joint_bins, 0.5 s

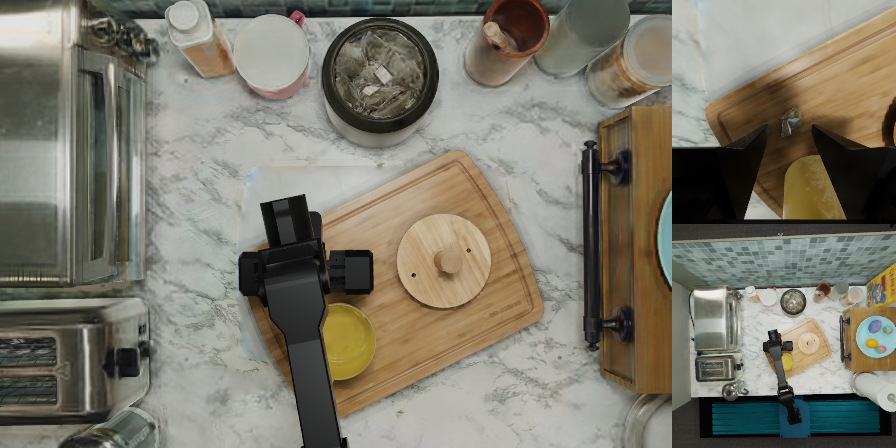R joints 11 139 126 -75 1 11, 469 91 53, 4 -1 -100, 0 -100 1, 50. Camera 505 29 959, 4 2 -100, -1 -100 -2

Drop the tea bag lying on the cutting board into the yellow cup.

128 130 126 130 128 131 153
